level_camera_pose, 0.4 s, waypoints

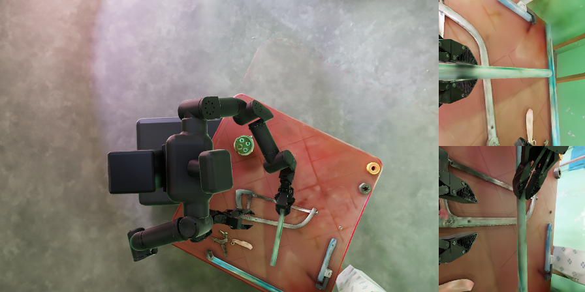R 119 1918 -353, 78 61 -15, -19 0 -98, 51. L 276 1918 -312, 0 64 -77, -96 22 18, 25. Camera 1993, -2 100 1, 100 2 0
R530979162578561485481500402051 L569979172500564423404522518025

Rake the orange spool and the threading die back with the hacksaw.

R530979162578561485481500402050 L569980189514563424402519498000
